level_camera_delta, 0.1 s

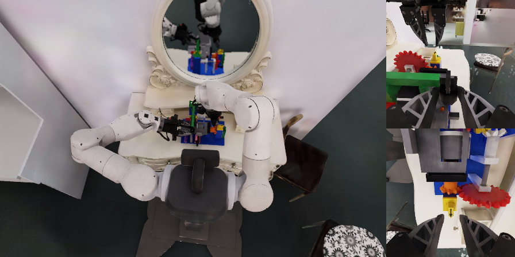R 140 1043 598, 26 97 -2, 6 0 100, 26. L -7 1076 557, 93 37 -4, -3 -2 -100, 26. Camera 1242, 1 88 47, 100 -1 0

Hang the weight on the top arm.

R500500500500500500501 L500502502500500500474
